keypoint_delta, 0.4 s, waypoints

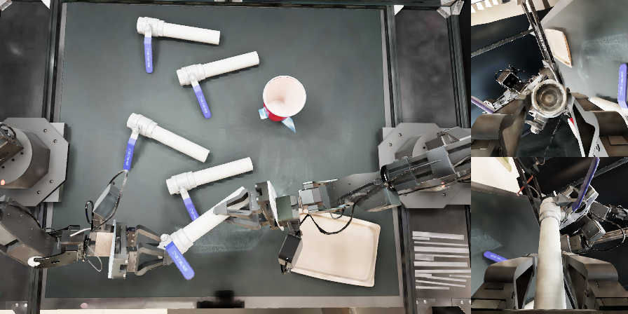R -1 694 -3, -96 23 -17, -28 -89 36, 32. L -98 698 -71, 95 30 0, -28 89 36, 42. Camera 863, 4 99 15, 100 -4 0

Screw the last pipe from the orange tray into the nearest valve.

R495520468505504515519572506 L504515494488507487467592504
